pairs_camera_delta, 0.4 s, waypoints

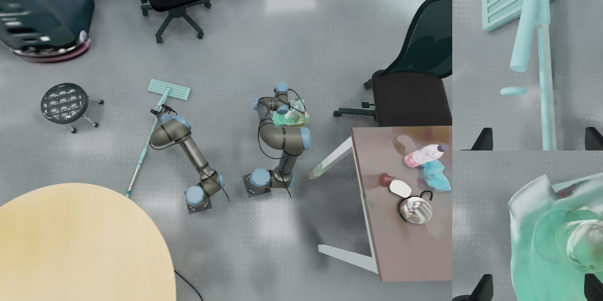R 391 -299 1880, 15 30 94, 99 3 -16, 87. L -556 -302 2084, -42 -27 87, 77 39 50, 87. Camera 1960, 0 -32 -95

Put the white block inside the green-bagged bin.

R: position x=+172 y=-47 z=-256 rotation rx=+19.4 ry=+18.0 rz=+21.3 grip=+1 | L: position x=+0 y=+0 z=+0 rotation rx=-0.2 ry=-0.3 rz=-0.2
